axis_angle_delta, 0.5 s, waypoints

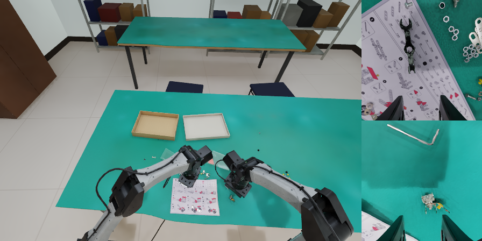R 256 -209 61, 2 1 -100, -65 -76 -2, 35. L 287 -4 71, 4 -4 -100, 88 -47 5, 33. Camera -46 25 883, 66 3 -75, 5 -100 0

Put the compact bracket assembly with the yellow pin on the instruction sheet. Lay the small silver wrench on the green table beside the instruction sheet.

right position: -0.6 -0.2 -1.0; rotation: -0.53 0.85 -0.04 2.0; gripper: 3.4
left position: -0.8 0.6 -1.9; rotation: 0.67 0.73 0.16 3.5; gripper: 3.2
